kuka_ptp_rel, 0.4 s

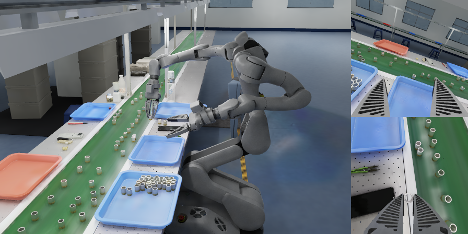R joints 8 -58 -89 -90 24 -32 65, 552 -207 86, 5 34 -94, 99 -11 1, 23. L joints 141 -17 -10 -167 -17 30 -12, 356 259 201, 94 0 -35, 11 -94 31, 118. Camera 108 1776 819, 13 -93 -34, -99 -14 0

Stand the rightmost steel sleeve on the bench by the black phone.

R: PTP_REL {A1 -1.06, A2 -6.25, A3 -0.79, A4 -1.38, A5 -1.25, A6 6.10, A7 1.01}
R: GRIP(18.6)
